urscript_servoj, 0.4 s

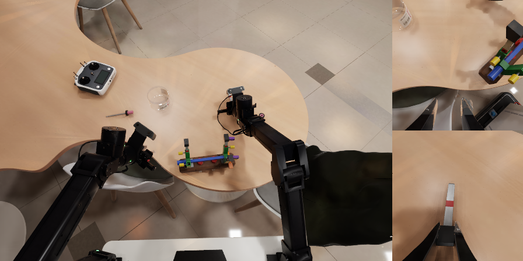R joints 12 141 103 6 4 1, 648 -175 26, 82 12 -55, 14 -99 -1, 16. L joints -15 80 67 -39 15 21, 356 170 170, 48 -39 -79, -63 -78 0, 29. Camera 48 6 877, 48 -1 -88, -3 -100 -1
servoj([0.2104, 2.4590, 1.8044, 0.1119, 0.0759, 0.0248]) # right
rq_move(210) # right
servoj([-0.2684, 1.3948, 1.1769, -0.6854, 0.2580, 0.3580]) # left
rq_move(171) # left

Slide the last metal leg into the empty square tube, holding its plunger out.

servoj([0.3480, 2.2503, 1.9031, -0.2546, 0.1684, -0.2531]) # right
rq_move(253) # right
rq_move(166) # left
